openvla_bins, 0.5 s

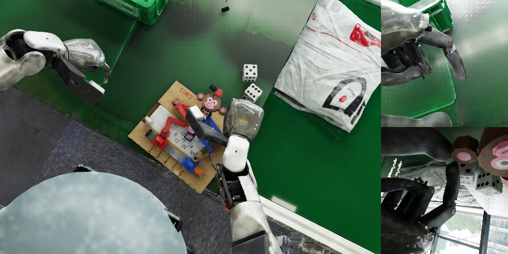R 108 -46 1136, 4 -20 98, 33 -92 -20, 4, tips 88 108 102, 39 125 127, 15 103 70, -4 109 76, -20 104 68. L -250 -113 1062, 2 55 83, -80 51 -32, 39, tips 96 -102 97, 41 -150 135, 15 -102 70, -3 -112 70, -17 -107 70. Camera 1157, 0 -27 -96

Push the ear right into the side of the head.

126 126 129 128 131 125 9 128 128 128 128 128 128 128 128 128 128 128 128 128 128 128 128 128 128 128 128 128 125 128 128 128 128 128 128 128 128 128 128 128 128 128 128 128
